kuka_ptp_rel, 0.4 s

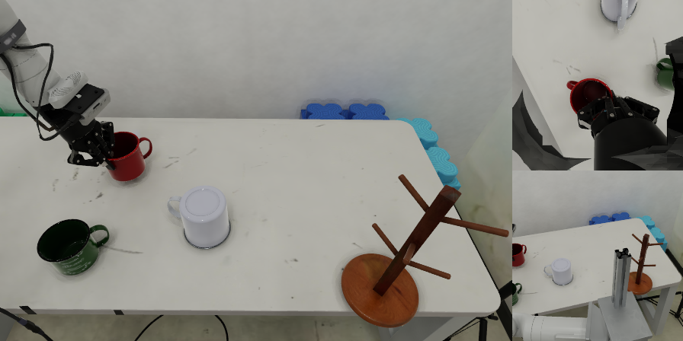R joints 68 44 117 -85 -221 75 106, 479 271 85, 11 -21 -97, -99 5 -13, 8. Camera 74 -220 637, 65 21 -73, 31 -95 1

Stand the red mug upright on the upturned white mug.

PTP_REL {A1 6.57, A2 7.15, A3 2.56, A4 -6.92, A5 5.61, A6 -1.20, A7 13.23}
GRIP(0.1)
